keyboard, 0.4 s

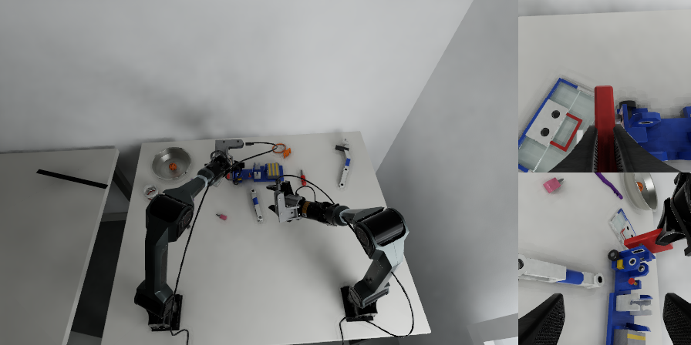R 43 912 521, -74 46 50, -10 -80 59, 74. L -131 929 677, -3 77 64, 100 0 4, 13. Camera 1029, 0 82 57, 100 1 0

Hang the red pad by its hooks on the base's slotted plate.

L> d2 s1 x13
